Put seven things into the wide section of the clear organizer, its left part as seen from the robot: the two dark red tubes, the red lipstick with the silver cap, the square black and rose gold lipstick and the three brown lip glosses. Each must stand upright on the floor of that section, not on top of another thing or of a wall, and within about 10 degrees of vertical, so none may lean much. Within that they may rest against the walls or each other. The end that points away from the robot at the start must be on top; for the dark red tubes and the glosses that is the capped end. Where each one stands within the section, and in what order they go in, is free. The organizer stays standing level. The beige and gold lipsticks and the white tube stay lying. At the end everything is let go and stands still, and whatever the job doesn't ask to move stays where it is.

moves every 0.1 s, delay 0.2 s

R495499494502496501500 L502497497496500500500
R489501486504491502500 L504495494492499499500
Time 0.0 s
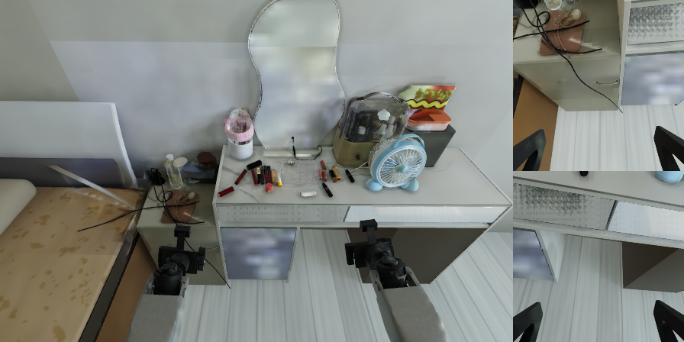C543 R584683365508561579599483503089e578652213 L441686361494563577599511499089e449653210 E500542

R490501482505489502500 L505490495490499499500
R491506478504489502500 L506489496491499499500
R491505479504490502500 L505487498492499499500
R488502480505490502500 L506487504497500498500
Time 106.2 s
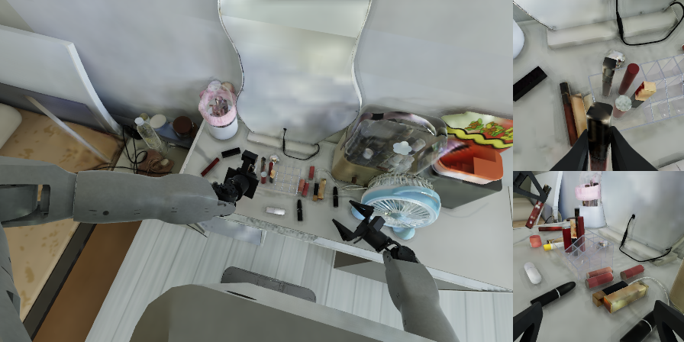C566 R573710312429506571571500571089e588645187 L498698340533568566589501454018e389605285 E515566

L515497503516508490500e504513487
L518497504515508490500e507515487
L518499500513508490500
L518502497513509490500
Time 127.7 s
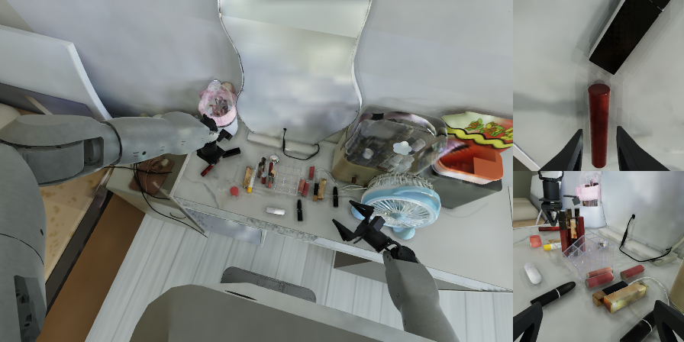C566 R573710312429506571571500571089e588645187 L458727364495600494577500436027e407602304 E515566

L499498501
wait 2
L499505499
L499511498499501501500
L499512498
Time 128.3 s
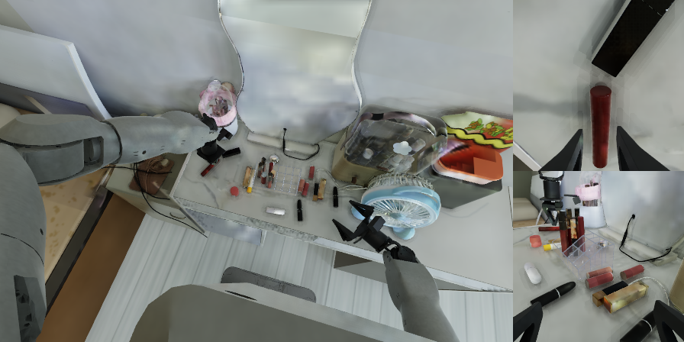C566 R573710312429506571571500571089e588645187 L458726365496600495577500436027e408602304 E515566

L503511496
L504508497
L501508496
L498507495
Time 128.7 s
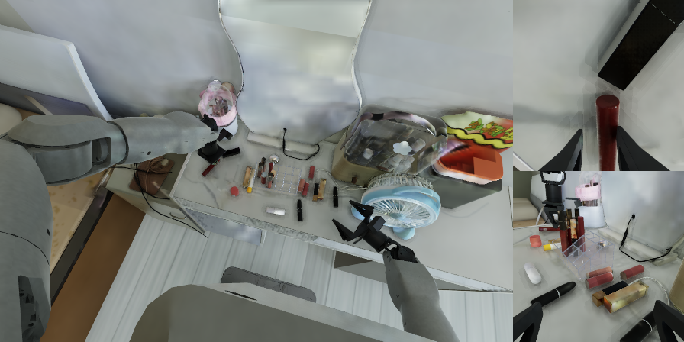C566 R573710312429506571571500571089e588645187 L458729366495600494577500436027e410603305 E515566

L498505495
L499503495500500500495
L500502496500500500495
L499502496499500500490
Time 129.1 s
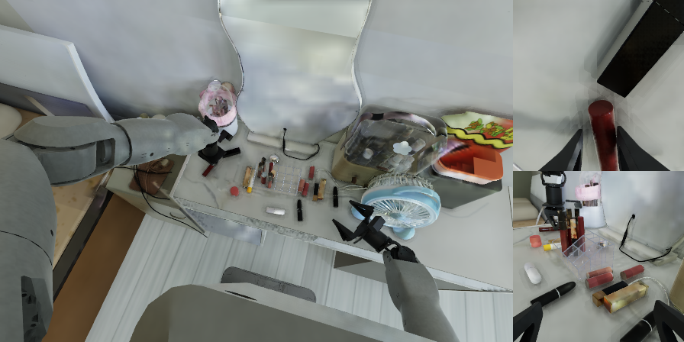C566 R573710312429506571571500571089e588645187 L458731366495600495577500436027e411604305 E515566

L499501496499501500490
L499501497500501501490
L500500497500500501492
L500500497500500500495
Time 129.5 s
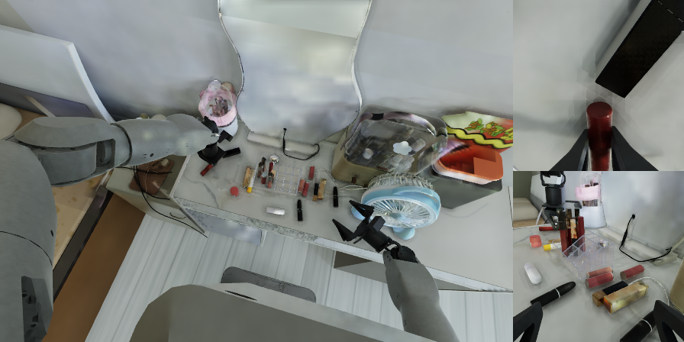C566 R573710312429506571571500571089e588645187 L458731365495600494577500436018e411604305 E515566

L500500498500500500495
L499492498500500500505
L499483498
L504471497504500495500
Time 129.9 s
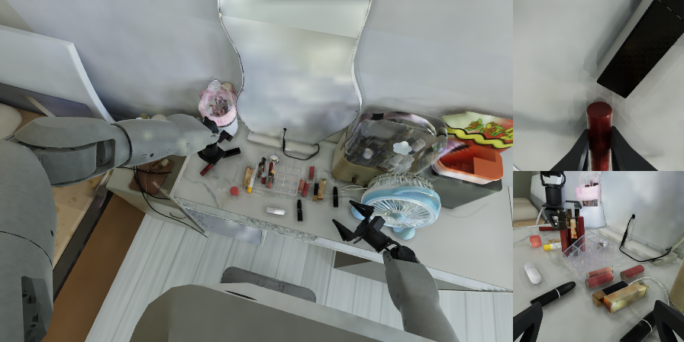C566 R573710312429506571571500571089e588645187 L458732366495600495577501436017e411604305 E515566

L502462502510499492500
L505467499514499489500
L507477493515500488500
L513486485514501488500
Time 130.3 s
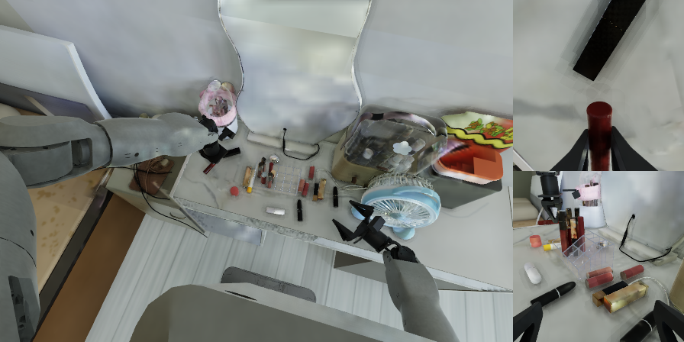C566 R573710312429506571571500571089e588645187 L463721365503600504576500435017e402600302 E515566

L517488483513501488500
L520486487514500487500
L520483492516500487500
L517484491515500487500
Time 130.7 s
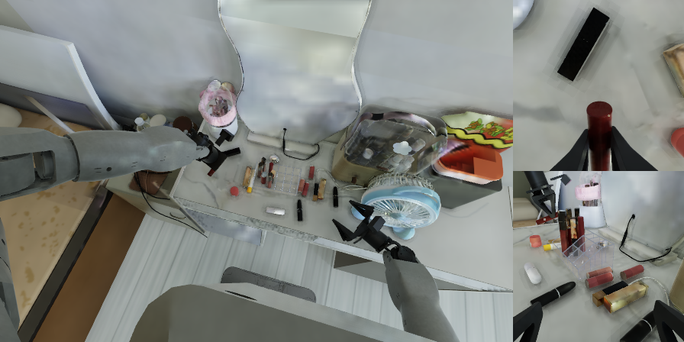C566 R573710312429506571571500571089e588645187 L467717360518596521576500435017e391597295 E515566

L515487489514500488500
L516488489514500488500e490505481
L518487489515500487500e493508481
L519489487515500487500
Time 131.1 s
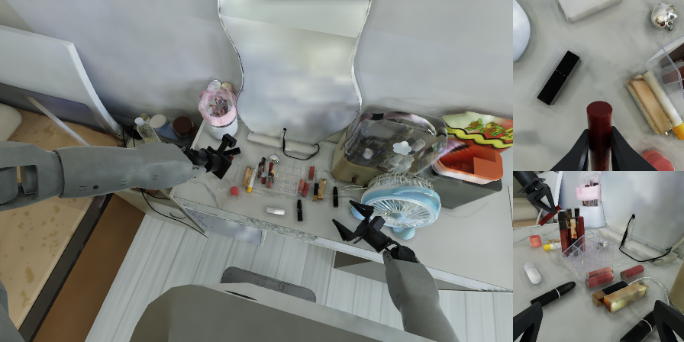C566 R573710312429506571571500571089e588645187 L477710357538582543575500434017e386597288 E515566

L518492485514501488500
L519492487514501488500
L520490489514500487500
L523491488514500486500
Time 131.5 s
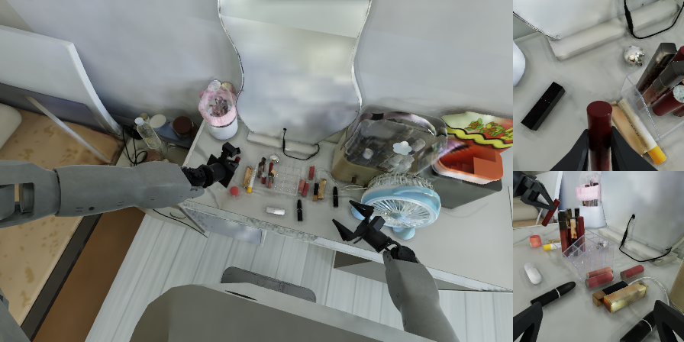C566 R573710312429506571571500571089e588645187 L484706353552562559575501433017e384601282 E515566

L522492489514500487500
L521494489514500487500
L522493489514501487500
L522493489514501487500
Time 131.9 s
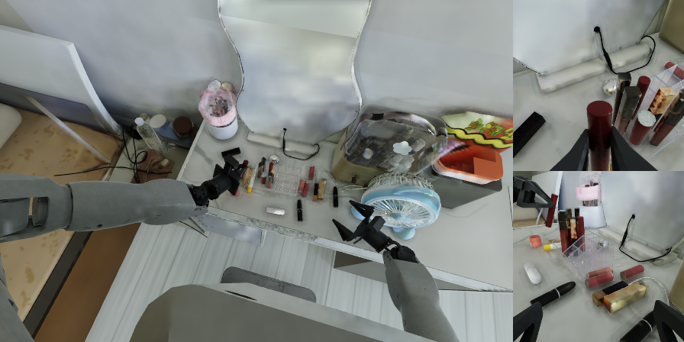C566 R573710312429506571571500571089e588645187 L493702348562538569574500433017e387607278 E515566

L522493489514500486500e520528483
L520499492510500490500e520526482
L518505492506499494500
L512506492502500497500
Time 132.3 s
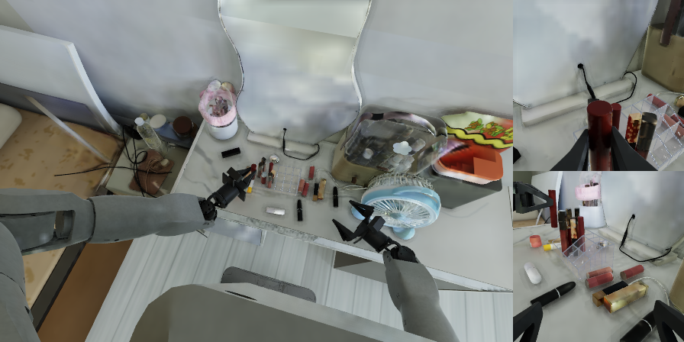C566 R573710312429506571571500571089e588645187 L500700345568514572573501432017e392615275 E515566

L505505499
L501506504500499500500
L497507507e504506490
L499503505e503506488
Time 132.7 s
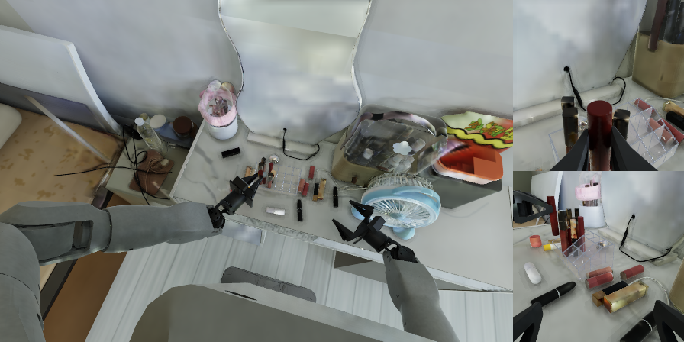C566 R573710312429506571571500571089e588645187 L506703341569507572573499431017e398622271 E515566

L501504500
L502508494
L503507497
L501504503
